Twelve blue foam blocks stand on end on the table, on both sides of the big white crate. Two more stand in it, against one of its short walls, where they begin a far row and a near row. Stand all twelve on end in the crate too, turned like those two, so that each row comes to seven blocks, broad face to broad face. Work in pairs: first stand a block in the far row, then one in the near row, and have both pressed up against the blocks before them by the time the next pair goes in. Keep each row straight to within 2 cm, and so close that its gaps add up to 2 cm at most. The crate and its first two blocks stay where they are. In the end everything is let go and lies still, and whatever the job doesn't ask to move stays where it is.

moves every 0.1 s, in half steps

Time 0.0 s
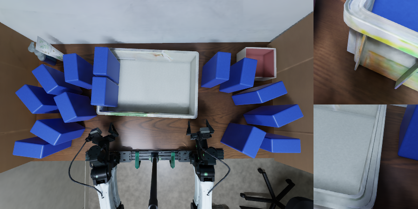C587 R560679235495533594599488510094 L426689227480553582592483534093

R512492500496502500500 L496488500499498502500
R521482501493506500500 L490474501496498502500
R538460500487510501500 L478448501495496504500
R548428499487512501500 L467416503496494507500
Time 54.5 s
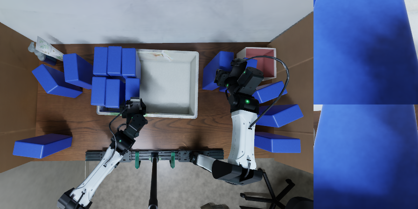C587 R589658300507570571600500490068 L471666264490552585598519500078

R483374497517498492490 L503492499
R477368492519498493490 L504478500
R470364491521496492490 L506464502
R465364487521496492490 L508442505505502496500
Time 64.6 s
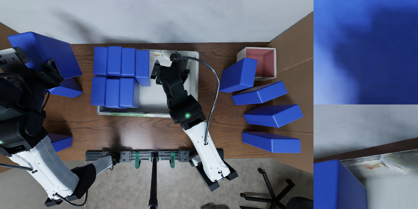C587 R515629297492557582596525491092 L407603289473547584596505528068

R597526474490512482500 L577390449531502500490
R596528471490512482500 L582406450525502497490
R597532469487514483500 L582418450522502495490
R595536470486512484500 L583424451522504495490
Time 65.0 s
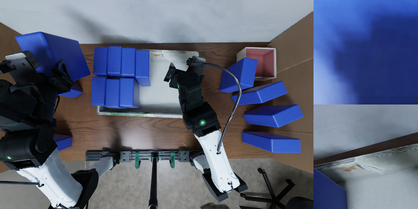C587 R530627293500557582596524484092 L421597285477543587597503524068

R595538470485512483500 L581424447523504493490
R594542467485512483500 L581428443521504492490
R591544465484512485500 L579436443520504491490
R591544465484512485500 L576446447518504490490
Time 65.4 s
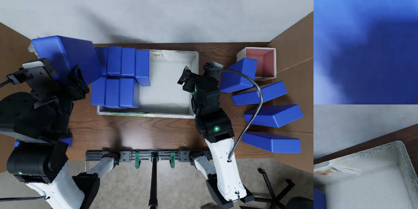C587 R542628289507558581594522476092 L434593280482541590598500519068

R591544465484512485500 L575452448515504491490
R589546464481512485500 L574460447512504489490
R587548463481512485500 L572464446512504489490
R587548463480512487500 L569460447512504489490
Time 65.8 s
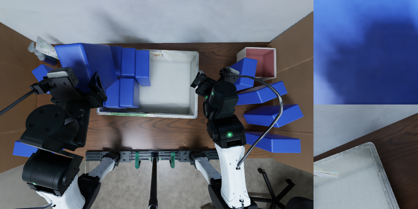C587 R556628285515559579592521467092 L449592275489541591599498513068

R587550463480512487500 L565460442512504489490
R587548463480514487500 L562462443512504489490
R586550462480514487500 L562458440513504487490
R584550461480512490500 L557460439513504487490
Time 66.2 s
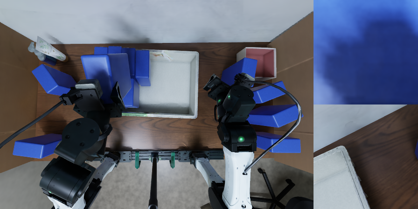C587 R572630279525560576588518456092 L466594268497543590600496505068

R585552459480512490500 L555466440510504488490
R585550459480512490500 L552472441507502488490
R581550461479512492500 L551480442505502489490
R583548463479514492500 L549490453502502489490
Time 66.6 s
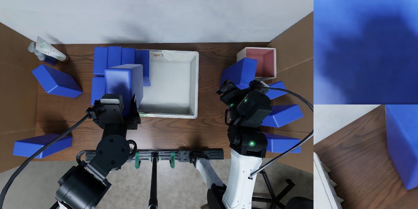C587 R584631274532562572584516448092 L476596260502546589600497499068

R583550463479514492500 L547502463496500491490
R581550459479514492500 L546514472493500493490
R581550459481512493500 L549530486490500496490
R581548459481512493500 L545538493487500499490
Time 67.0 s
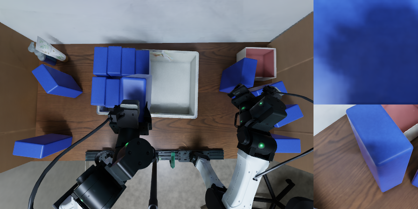C587 R600633268542562566577514438092 L486604255505554584600498495068

R579548458480512494500 L538546496485498502490
R578550459479512496500 L538556507485498505490
R579552458481514497500 L540556516486498503490
R578554459481514497500 L536560518485500505490
